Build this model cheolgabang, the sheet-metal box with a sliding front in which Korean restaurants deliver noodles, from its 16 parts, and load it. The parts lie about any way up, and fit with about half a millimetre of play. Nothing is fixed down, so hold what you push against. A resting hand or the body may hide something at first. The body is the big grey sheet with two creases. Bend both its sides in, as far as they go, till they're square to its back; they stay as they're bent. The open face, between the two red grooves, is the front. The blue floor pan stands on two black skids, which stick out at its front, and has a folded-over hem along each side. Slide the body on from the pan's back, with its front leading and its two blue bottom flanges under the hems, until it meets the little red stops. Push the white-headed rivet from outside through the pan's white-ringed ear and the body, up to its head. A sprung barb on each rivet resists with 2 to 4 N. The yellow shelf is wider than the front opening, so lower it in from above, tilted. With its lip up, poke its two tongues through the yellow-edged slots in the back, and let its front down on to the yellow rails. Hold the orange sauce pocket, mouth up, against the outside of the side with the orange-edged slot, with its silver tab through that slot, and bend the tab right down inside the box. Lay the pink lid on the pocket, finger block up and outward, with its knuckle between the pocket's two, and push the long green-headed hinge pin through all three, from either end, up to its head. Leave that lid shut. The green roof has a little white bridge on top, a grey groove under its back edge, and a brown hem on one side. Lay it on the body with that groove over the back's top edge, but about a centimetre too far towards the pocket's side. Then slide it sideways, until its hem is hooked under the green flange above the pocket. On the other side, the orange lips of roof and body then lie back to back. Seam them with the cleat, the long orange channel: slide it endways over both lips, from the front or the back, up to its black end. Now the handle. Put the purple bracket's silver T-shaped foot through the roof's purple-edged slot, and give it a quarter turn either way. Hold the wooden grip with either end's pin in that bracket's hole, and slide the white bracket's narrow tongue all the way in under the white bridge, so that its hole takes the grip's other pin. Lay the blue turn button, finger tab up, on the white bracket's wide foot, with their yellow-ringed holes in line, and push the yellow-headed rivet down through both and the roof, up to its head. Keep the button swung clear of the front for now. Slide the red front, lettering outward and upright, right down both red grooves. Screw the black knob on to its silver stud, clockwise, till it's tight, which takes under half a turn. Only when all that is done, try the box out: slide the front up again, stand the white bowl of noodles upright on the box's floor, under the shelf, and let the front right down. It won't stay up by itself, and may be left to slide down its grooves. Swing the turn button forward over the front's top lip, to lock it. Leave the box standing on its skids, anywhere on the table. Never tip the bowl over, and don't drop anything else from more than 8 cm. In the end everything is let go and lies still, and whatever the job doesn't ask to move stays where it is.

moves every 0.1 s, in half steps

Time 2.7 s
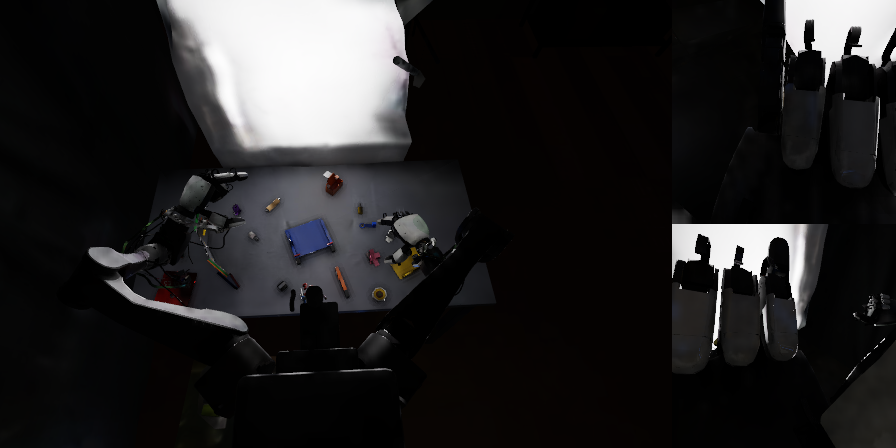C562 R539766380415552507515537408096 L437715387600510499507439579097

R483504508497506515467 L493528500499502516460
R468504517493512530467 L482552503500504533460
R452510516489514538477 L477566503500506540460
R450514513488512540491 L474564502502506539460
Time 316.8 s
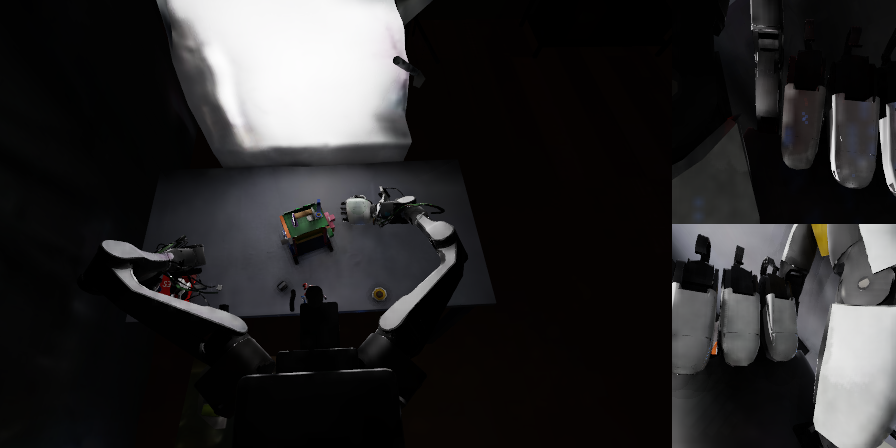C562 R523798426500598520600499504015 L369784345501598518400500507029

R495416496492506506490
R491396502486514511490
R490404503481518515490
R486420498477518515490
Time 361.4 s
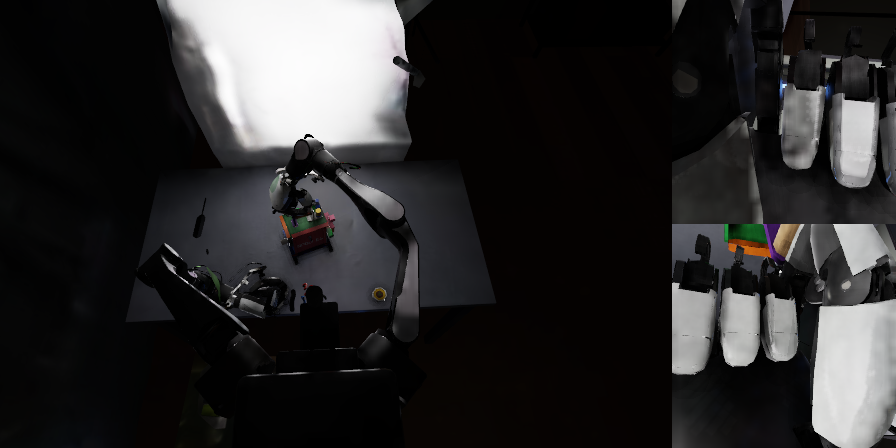C562 R476755399546572448586450509000 L457798354556563553569500427023

R507520500
R507520500
R507520500
R507520500
R507520500
R507520500
R507520500
R510524500 L502474499
R511528502 L500446497
R513532500 L526442501500500507490
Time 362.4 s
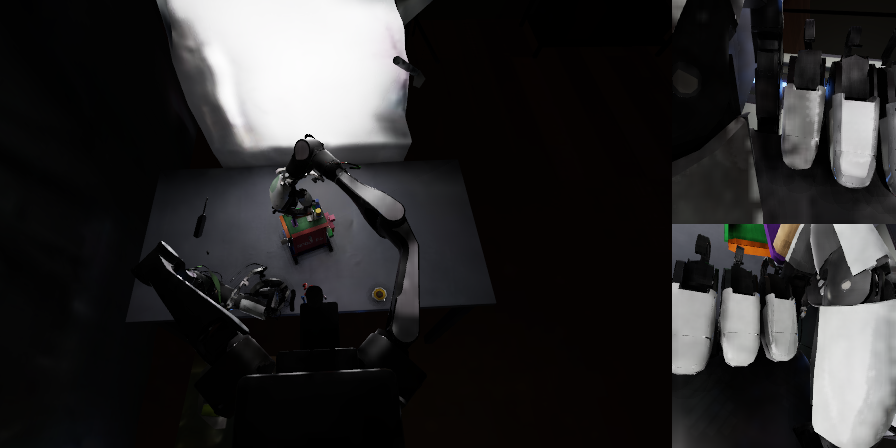C562 R476755399546572448587451509000 L458796352556565552568500427023

R514534502 L548452511504498515490
R514534502 L552464516505496514490
R514534502 L557476509505496514490
R514534502 L563488507507496515490
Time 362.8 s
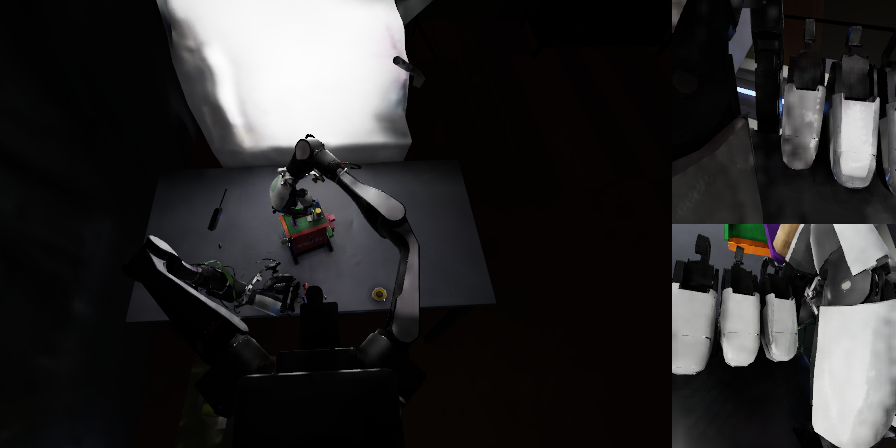C562 R476755399546572448587451509000 L470790354547570554570508429022

R514534502 L572490505508496517490
R513534500 L551490504506496511490
R513534500 L550480502507496510490
R514534502 L560476502507492515490
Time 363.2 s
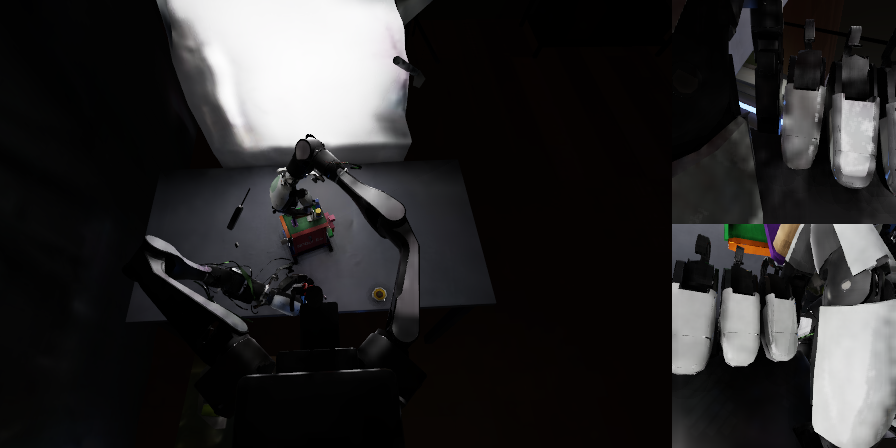C562 R476755399546572448587452509000 L480790354539573556571515431022

R514534502 L570468507511490517490
R513534500 L551472501510496510490
R513534500 L545464503513492510490
R514534502 L546454508514486512490
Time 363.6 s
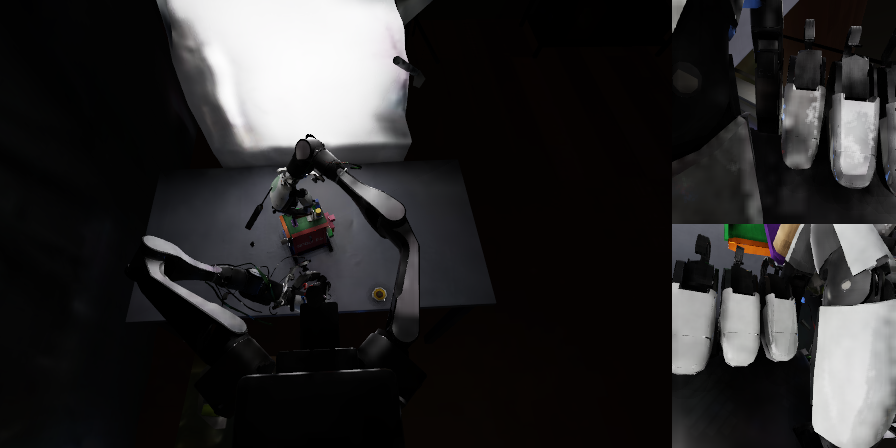C562 R476755399545572448587452509000 L490786355527574562573527437022

R514534502 L551444511518484511490
R514534502 L544436509519482505490
R514534502 L538430514521478501490
R513534500 L526446511512478499490
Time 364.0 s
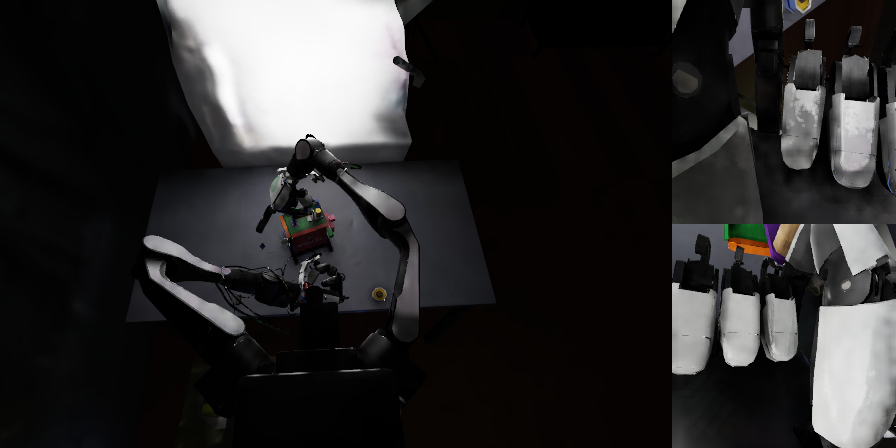C562 R476755399545572448587452509000 L499774358513567573579538452022

R513534500 L521444514516476491490
R514534502 L526432521526476485490
R514534502 L524432525526472478490
R513534500 L522444519518472474490
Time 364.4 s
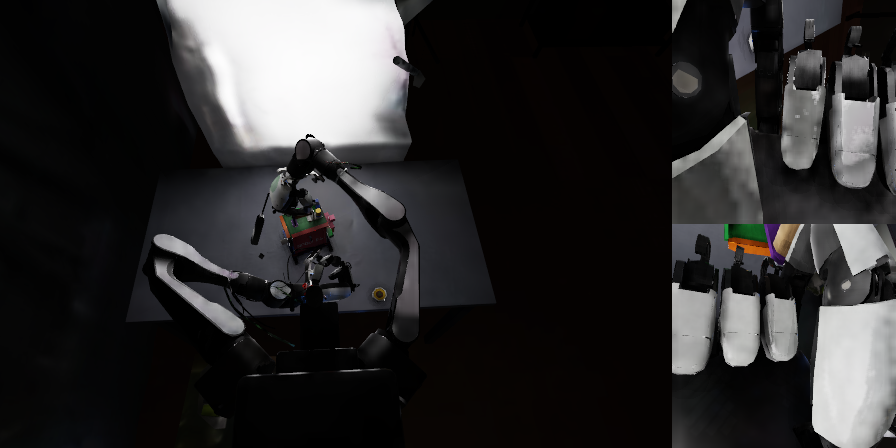C562 R476755399545572448587452509000 L502763362501559580591532475022

R513534500 L508472517512474473490
R514534502 L499494516507474472490
R514534502 L487510513505476471490
R514534502 L477520515504476472490
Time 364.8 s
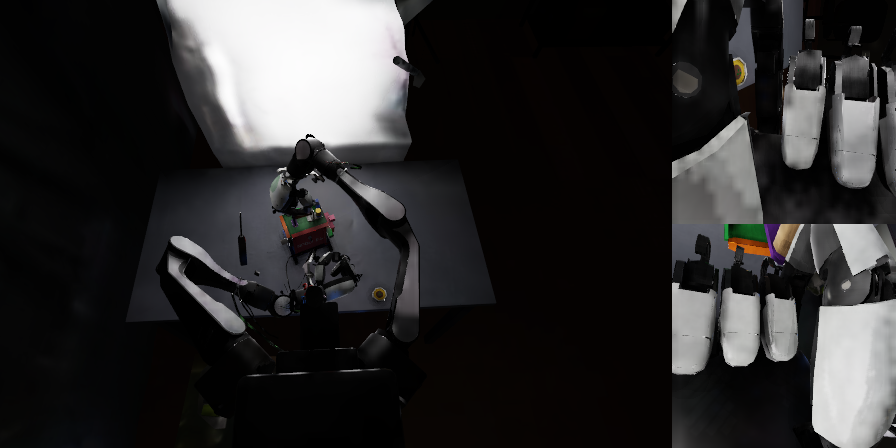C562 R476755399545572448587452509000 L501763365497559581599512494022

R513534500 L466524511502476473490
R513534500 L458522512502474473490
R514534502 L450516513502474473490
R514534502 L443512514502474473490
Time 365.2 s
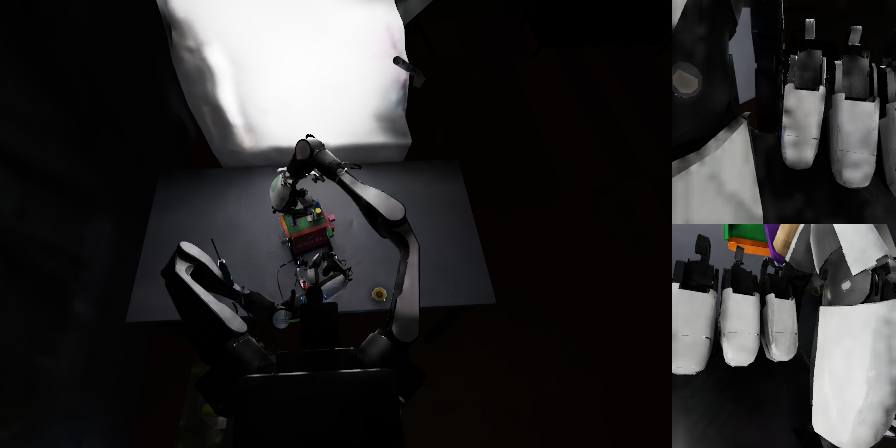C562 R476755399545572448587452509000 L492767367495561579599492513022

R514534502 L435504514505472474490
R513534500 L433500514505472474490
R513534500 L437500520505474474490
R514534502 L443502528506474475490
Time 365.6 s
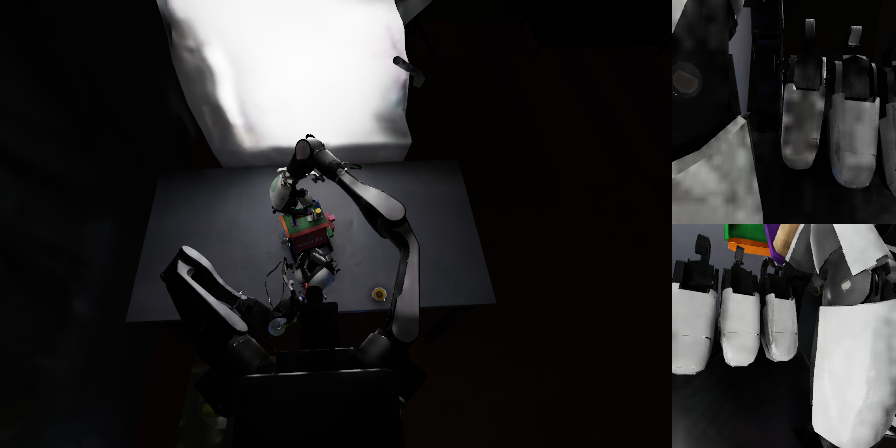C562 R476755399545572447587452509000 L480768370492562578591472531022

R514534502 L477512533505482486490
R514534502 L505520529503494498490
R513534500 L521524524
R513534500 L517518519
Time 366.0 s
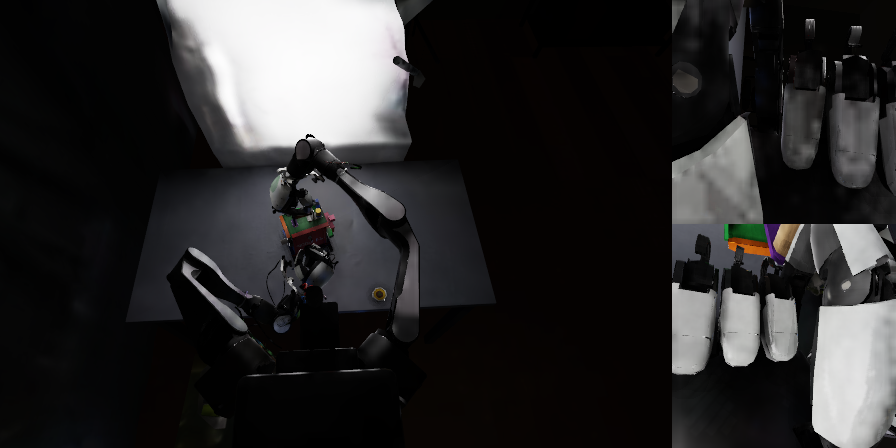C562 R476755399545572447587452509000 L480771375491561579587467536022

R514534502 L513514517
R514534502 L509512516
R513534500 L508512514
R513534500 L508510514501500502490
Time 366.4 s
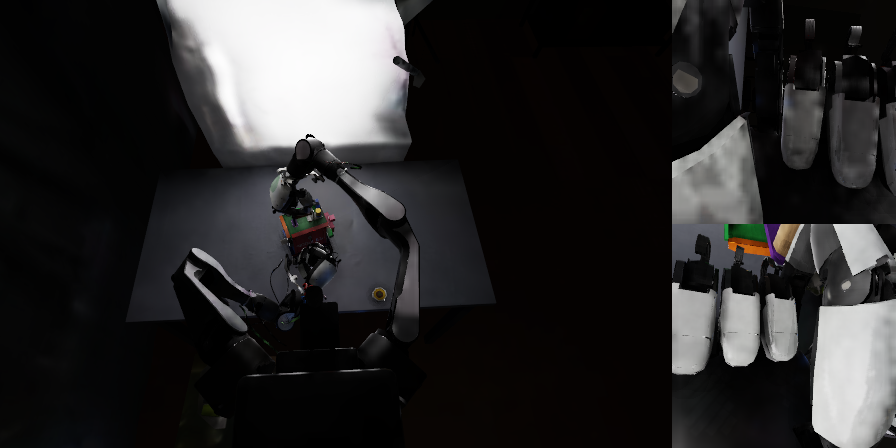C562 R476755399545572447587452509000 L482774377491561579587467536022

R514534502 L508510514
R514534502 L507510512
R513534500 L504508509
R513534500 L502504506
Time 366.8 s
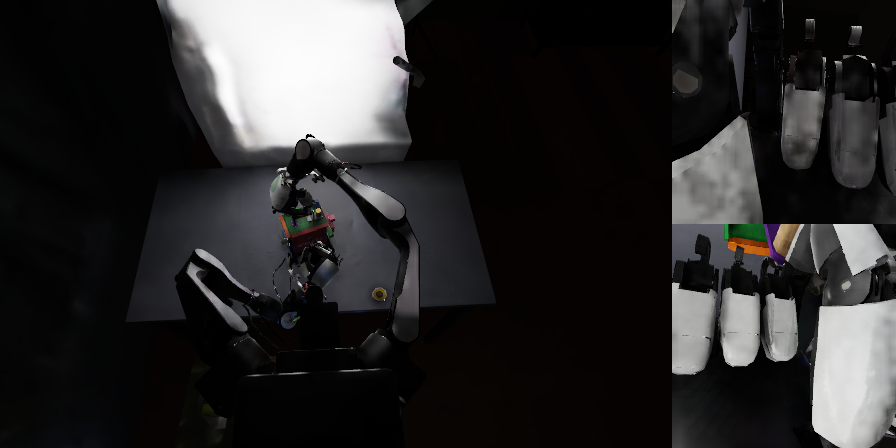C562 R476755399545572447587452509000 L483775378491561579587466536022

R514534502 L498500504
R514534502 L498500504
R513534500 L498500504
R513534500
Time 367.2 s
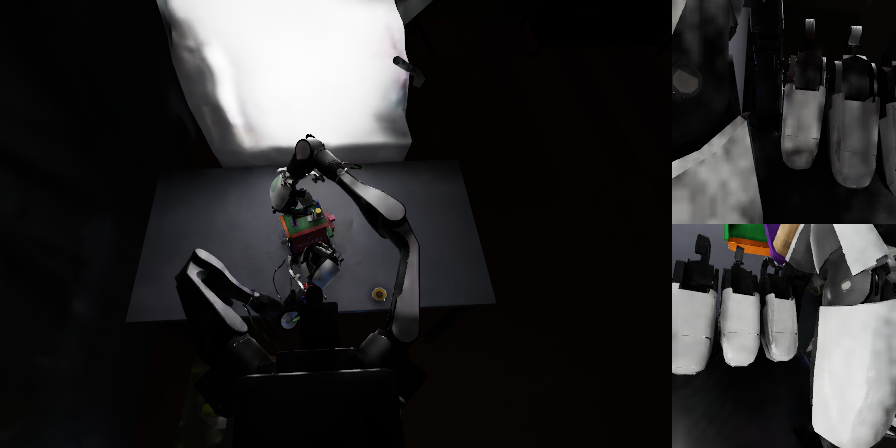C562 R476755399545572447587452509000 L484776378491561579587467536022

R514534502
R514534502
R514534502
R514534502
R513534500
R513534500 L498496504
R514534502 L494492509504500499490
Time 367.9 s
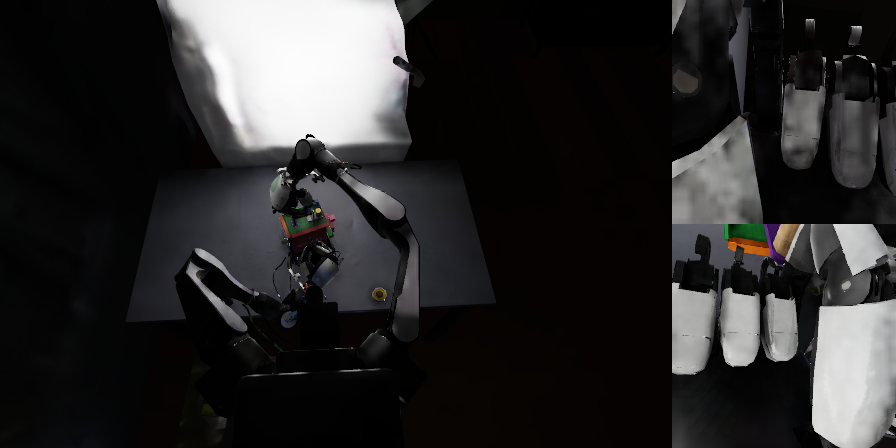C562 R476755399545572447587452509000 L483775379491561579588467535022

R514534502 L493490510
R514534502 L493492510
R513534500 L494494512
R513534500 L493496513
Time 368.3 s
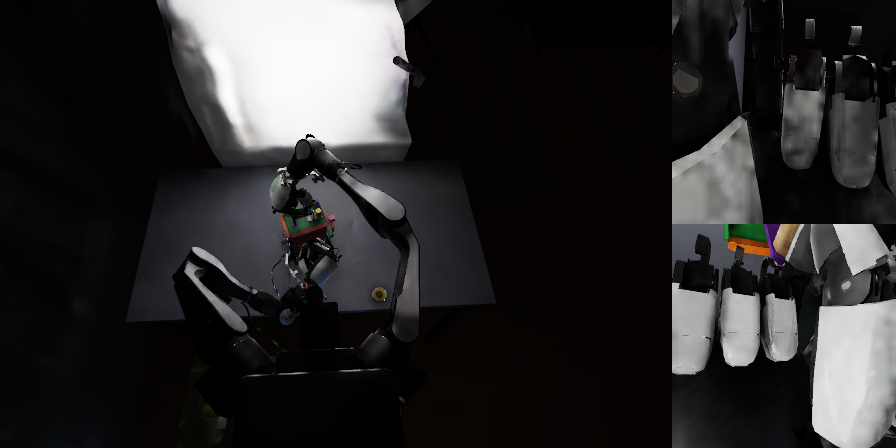C562 R476755399545572447587452509000 L482774381491560580587466535022

R514534502 L493500513
R514534502 L496500508
R514534502 L498498504
R513534500
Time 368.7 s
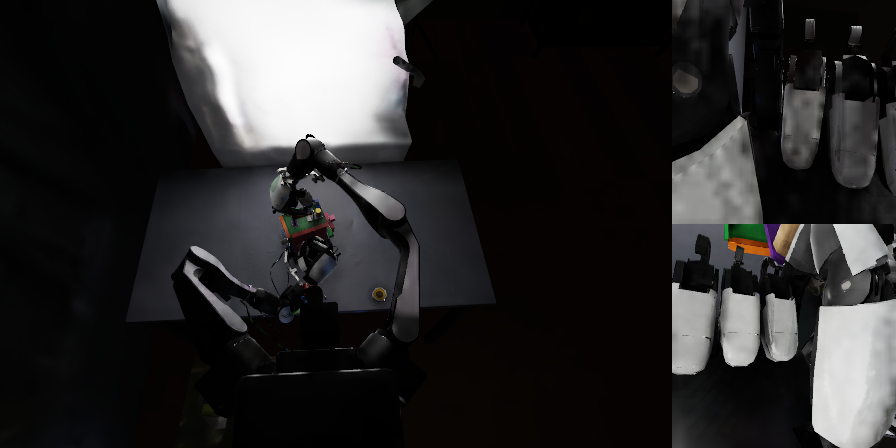C562 R476755399545572447587452509000 L481774383491559580587466535022

R513534500
R513534500
R514534502
R514534502
R514534502
R513534500 L498502501
R513534500 L498502504
R514534502 L496500505
R514534502 L496500505
R513534500 L496500508
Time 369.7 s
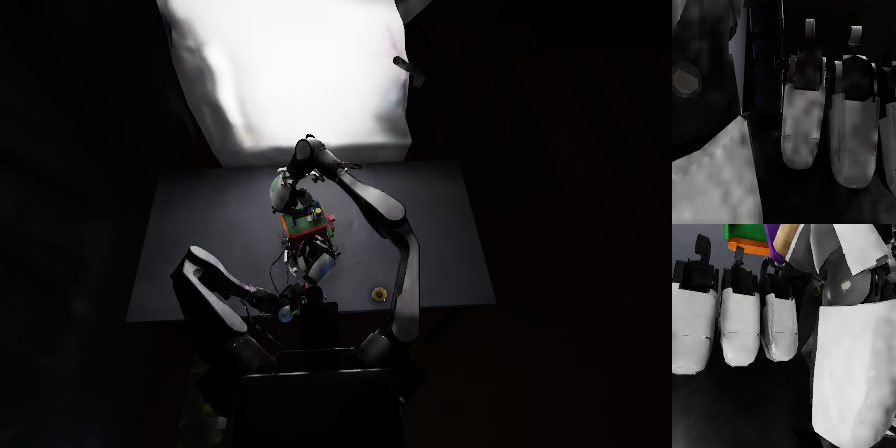C562 R476755399545572447587452509000 L481774383491560580588466535022

R513534500 L496500508
R514534502 L494500509
R514534502 L494500509
R514534502 L496500508
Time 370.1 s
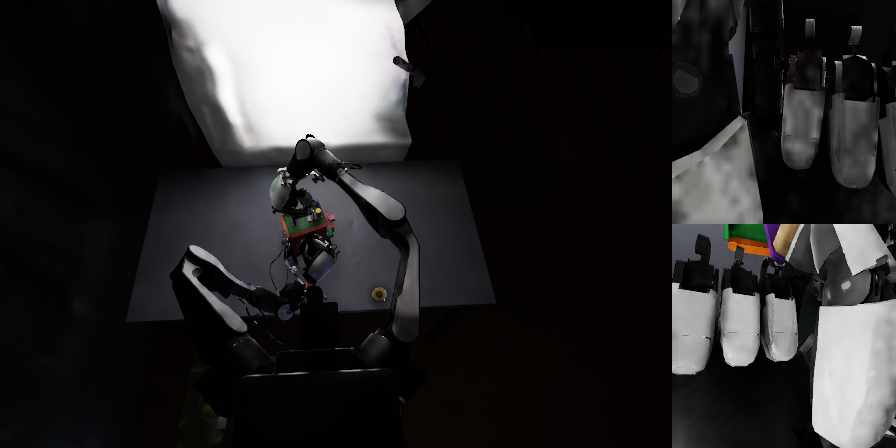C562 R476755399545572447587452509000 L481774385491559580587466535022

R513534500 L496500505
R513534500
R514534502
R514534502
R514534502
R513534500
R513534500
R514534502 L502500499496500511490
R514534502 L502498499490500523490
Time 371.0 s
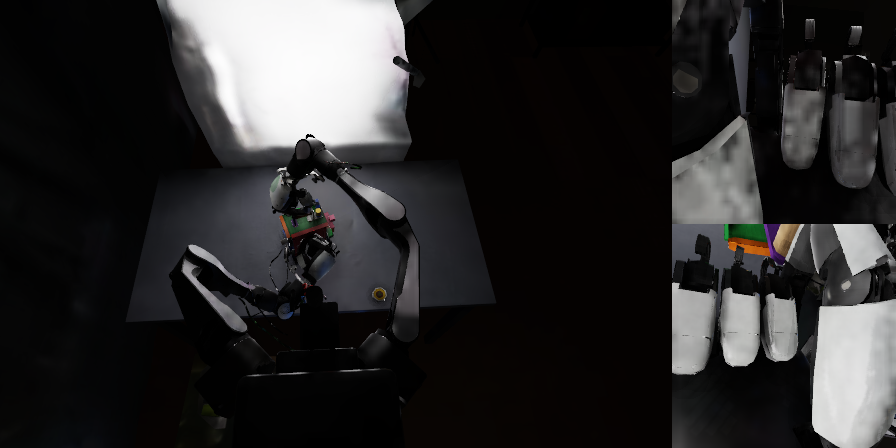C562 R476755399545572447587452509000 L480774385488560579589471535022

R514534502 L500500500486500528490
R513534500 L498500501486500528490
R513534500 L500502503488500527490
R514534502 L500502503485498527490
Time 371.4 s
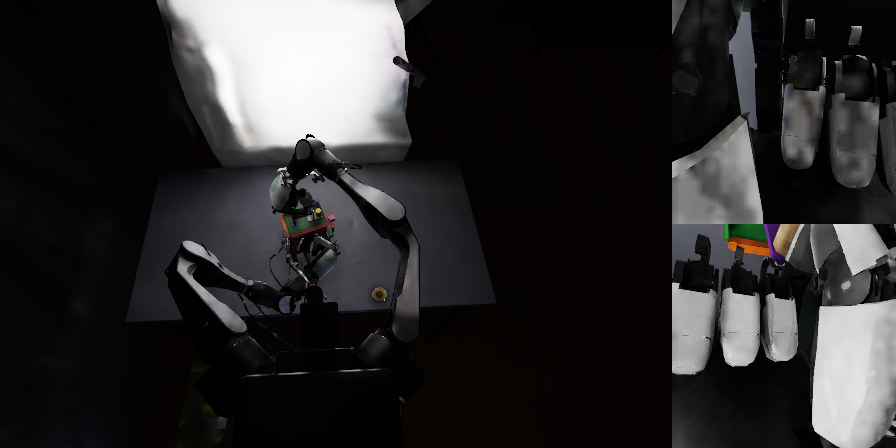C562 R476755399545572447587452509000 L481774385476562574593493536022

R514534502 L500502503485498527490
R514534502 L500500503485500527490
R513534500 L500502503486500528490
R513534500 L500500503488498527490
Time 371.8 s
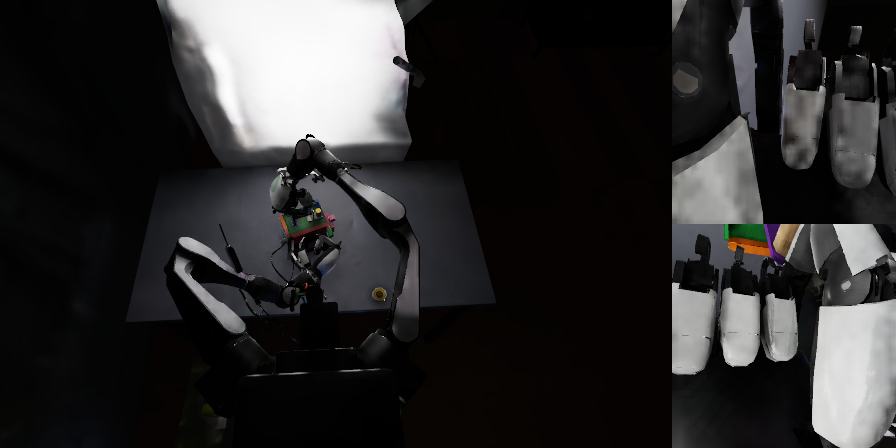C562 R476755399545572447587452509000 L481774385463562569592515536022

R513534500 L501502502487498525490
R514534502 L501502502487498525490
R514534502 L501502502491498514490
R514534502 L500502500495498504490
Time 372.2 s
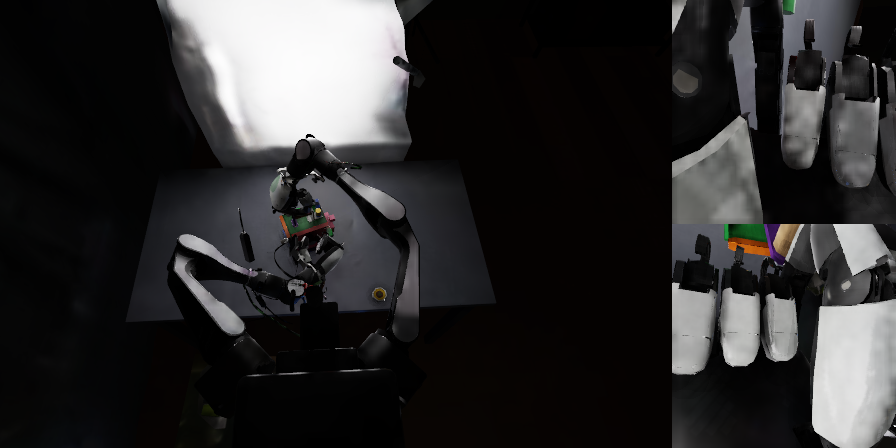C562 R476755399545572447587452509000 L481774385454561565589529535022

R513534500
R513534500
R513534500
R514534502
R514534502
R514534502
R514534499
R514534499
R514534502
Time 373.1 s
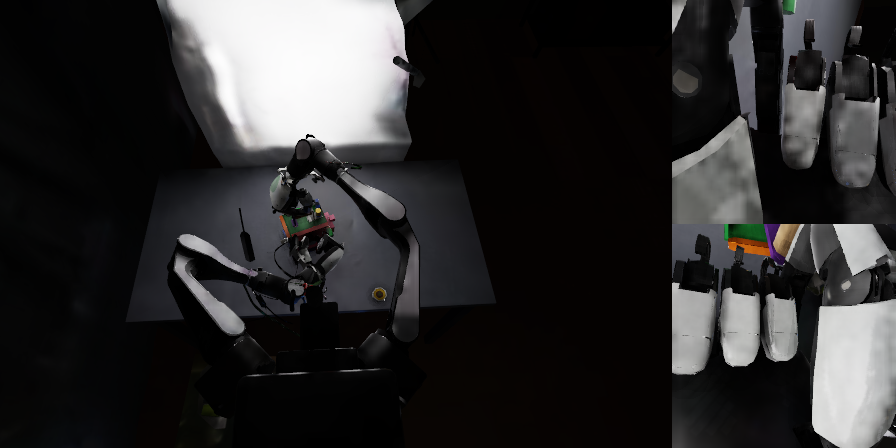C562 R476755399545572448587452509000 L481774385454561565589530535022

R514534502
R514534502498500494500
R514534499498500494500
R516534501500502493500
R517534502500500493500
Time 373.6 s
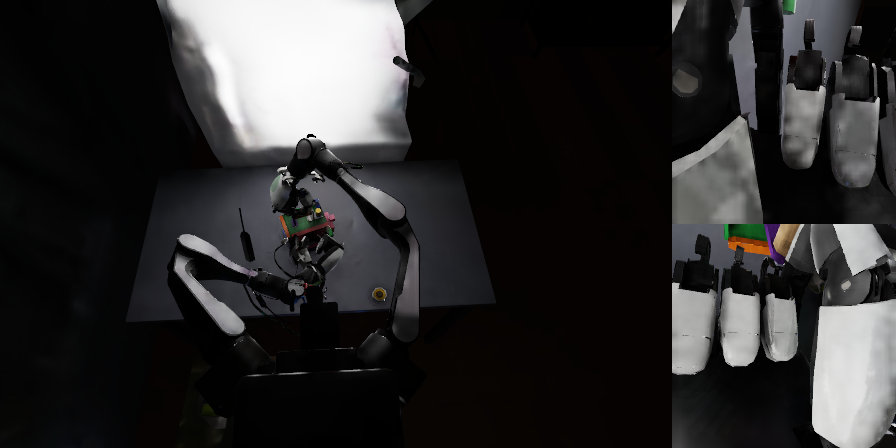C562 R476755399545572447588453509000 L481774385454561565589530535022

R517534502500500493500
R516534501500500493500 L500496500494500512490
R516534501501500492500 L499494498491500524490
R517534502501502492500 L497498500486500528490
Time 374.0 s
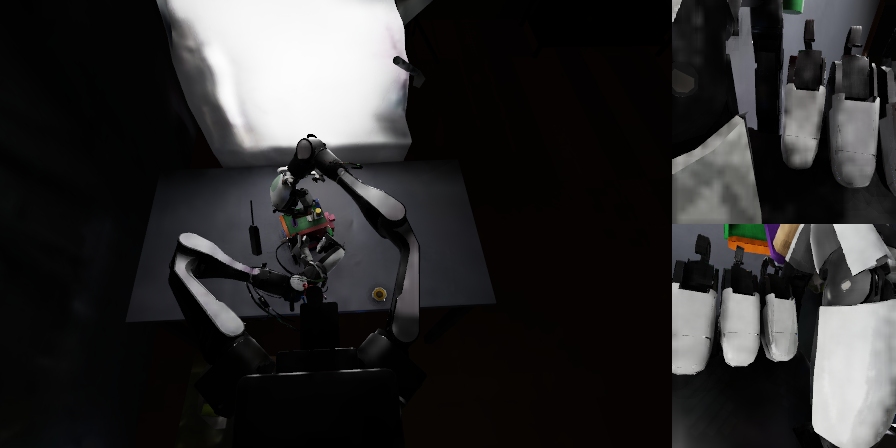C562 R476755399544572447588453509000 L481774386448558563585541533022

R517534502501502492500 L500500500500500500490
R517534502501500492500 L500500500500500500490
R516534501500500493500 L500494503502504506490
R514534502500500493500 L500500500
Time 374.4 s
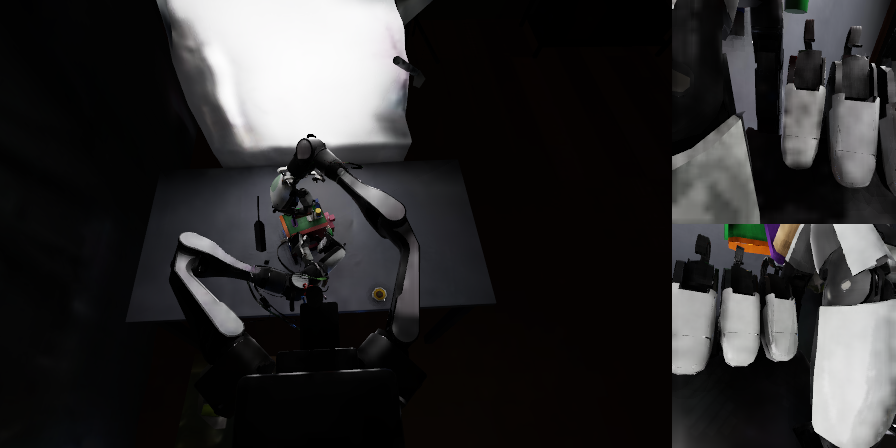C562 R476755399544572447588453509000 L482774386447558562584543532022

R516534501500500493500
R516534501501500492500
R517534502501500492500 L497498502498498507490
R517534502501500492500 L495498504497496512490
R517534502501500492500 L496498501495496514490
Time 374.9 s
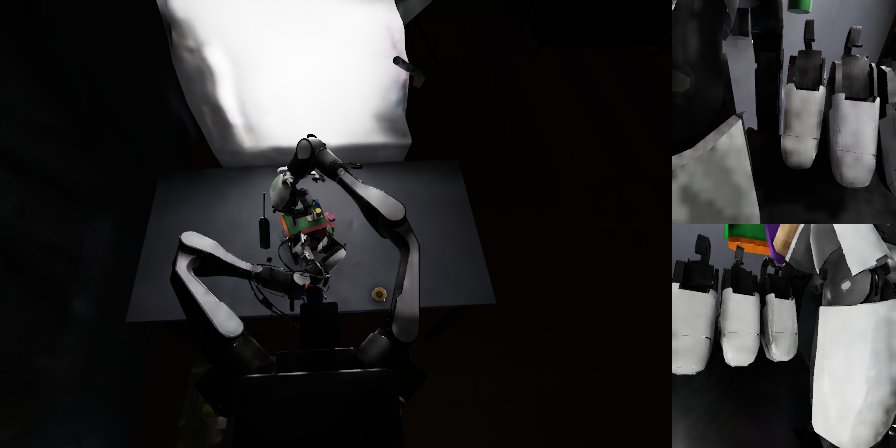C562 R476755399544572447588453509000 L482774386444556561582548531022

R517534502501500492500 L496498501495496514490
R517534502500500493500 L496500501494498515490
R517534502500500493500 L496500501494498515490
R516534501501500492500 L496500501495496514490
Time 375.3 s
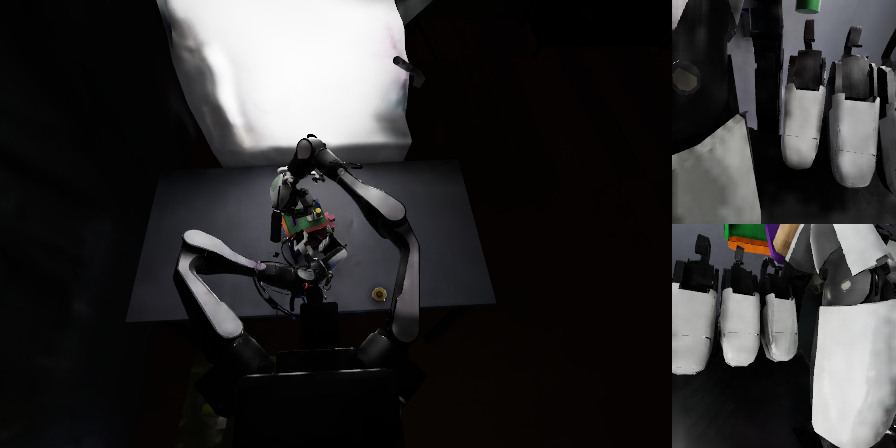C562 R476755399544572447588453509000 L482774386439553559577557529020

R516534501501500492500 L496500501495496514490
R517534502501502492500 L496500501494498515490
R517534502500502493500 L496502501494498515490
R516534501500500493500 L496502501494496515490
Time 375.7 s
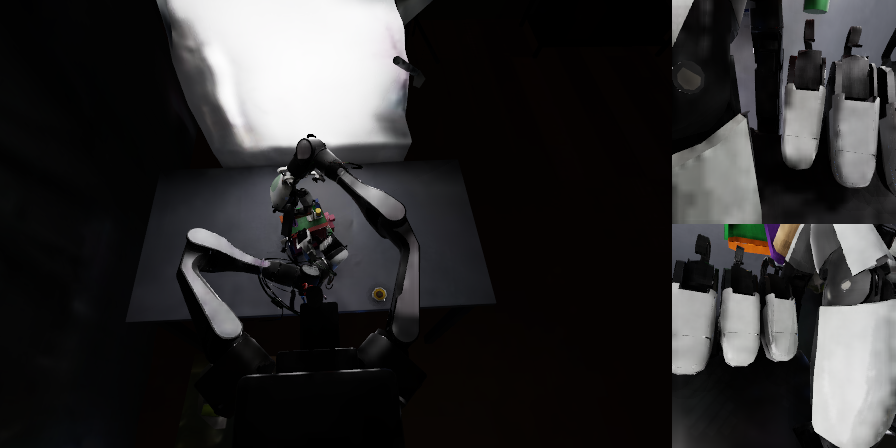C562 R476755399544572447588453509000 L482773386434549557571565527019

R516534501501500492500 L496500501494496515490
R516534501500500493500 L496500501497498510490
R516534501500500493500 L494500502
R516534501500500493500 L494500502
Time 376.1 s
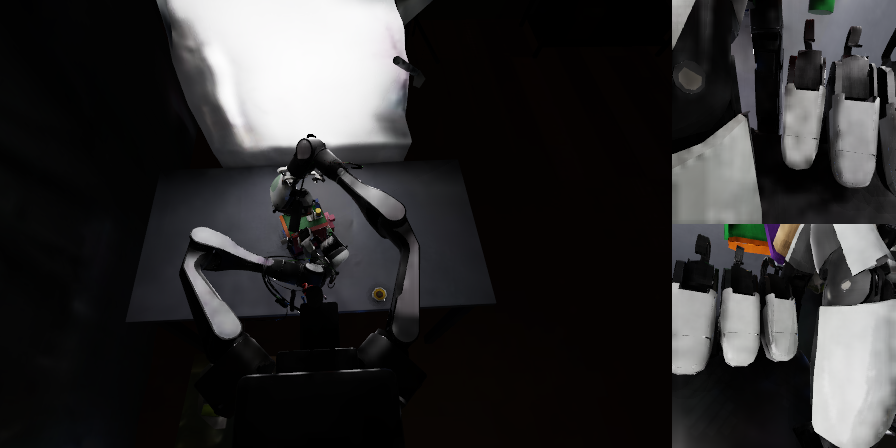C562 R476755399545572447588453509000 L482773386432547556568568526018

R516534501500500493500 L494500502
R516534501500500493500 L500500500500500500490
R516534501500500493500
R516534501500500493500
R516534501500500493500
R516534501501500492500
R516534501501500492500
R516534501500500493500
R516534501500500493500
R517534502500502493500
R516534501500500493500
R516534501500500493500
R516534501500500493500
R516534501500500493500 L502500496
R516534501501500492500 L506500491
R516534501501500492500 L509502488
R516534501500502493500 L510502487
R516534501500502493500 L507502490
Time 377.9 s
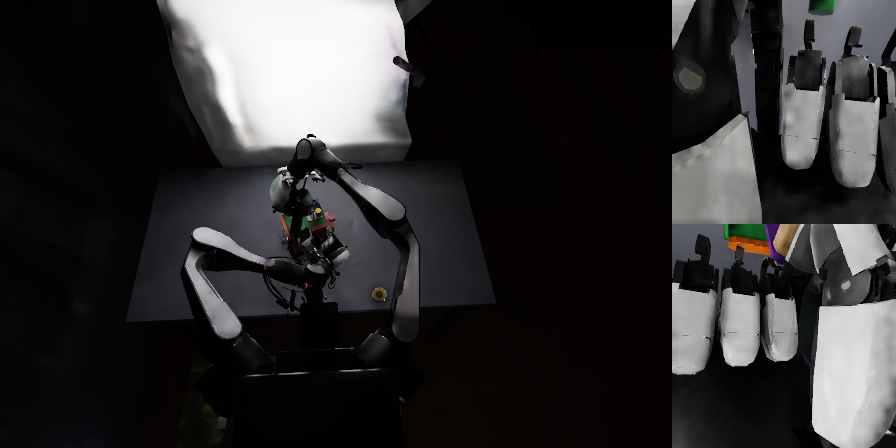C562 R476755399545572447588453509000 L482773386431546556567569527018

R516534501500500493500 L506502491
R514534502500500493500 L505502494
R514534502500500493500 L505502494
R516534501501500492500 L504502492
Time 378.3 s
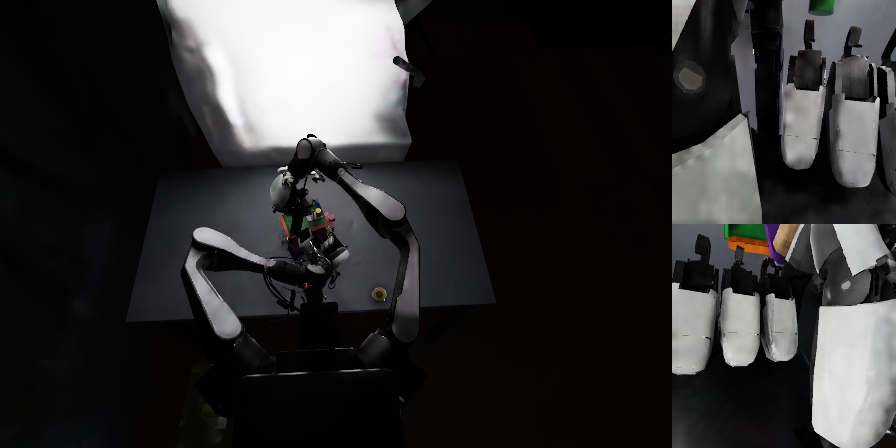C562 R476755399544572447588453509000 L482773386431545556567569527018

R517534502501502492500 L506502491
R517534502501502492500 L504502495
R517534502501500492500 L504500495
R516534501501500492500 L504502495
R514534502500500493500 L502500496
R516534501500500493500 L502500496
R516534501500500493500 L503502498
R517534502501500492500 L500500500
R516534501501500492500
